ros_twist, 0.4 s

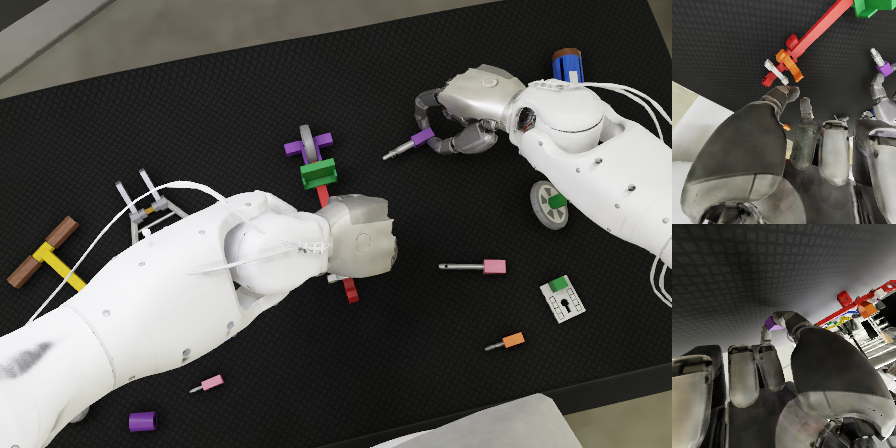R 572 -162 42, 1 44 -90, -99 -14 -8, 12, tips -39 -86 193, -38 -106 193, -20 -77 100, 0 -78 94, 18 -84 82. L 411 -10 126, 26 -8 -96, 7 -99 10, 10, tips -39 87 190, -39 103 189, -22 77 101, -3 78 96, 16 84 85. Camera 239 62 940, 25 -6 -97, -24 -97 0

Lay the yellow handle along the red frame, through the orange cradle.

right_twist: {linear: {x: 0.000, y: 0.000, z: 0.000}, angular: {x: 0.00, y: 0.00, z: 0.00}}
right_gripper: {position: 0.000}
right_thumb: {thumb_x: 0.000, thumb_y: 0.000, thumb_z: 0.000}
right_index: {index_x: 0.000, index_y: 0.000, index_z: 0.000}
right_middle: {middle_x: 0.000, middle_y: 0.000, middle_z: 0.000}
right_ring: {ring_x: 0.000, ring_y: 0.000, ring_z: 0.000}
right_little: {little_x: 0.000, little_y: 0.000, little_z: 0.000}
left_twist: {linear: {x: 0.148, y: 0.211, z: -0.051}, angular: {x: -0.08, y: -0.06, z: 0.44}}
left_gripper: {position: 0.010}
left_thumb: {thumb_x: 0.000, thumb_y: 0.000, thumb_z: 0.000}
left_index: {index_x: 0.000, index_y: 0.000, index_z: 0.000}
left_middle: {middle_x: 0.000, middle_y: 0.000, middle_z: 0.000}
left_ring: {ring_x: 0.000, ring_y: 0.000, ring_z: 0.000}
left_little: {little_x: 0.000, little_y: 0.000, little_z: 0.000}
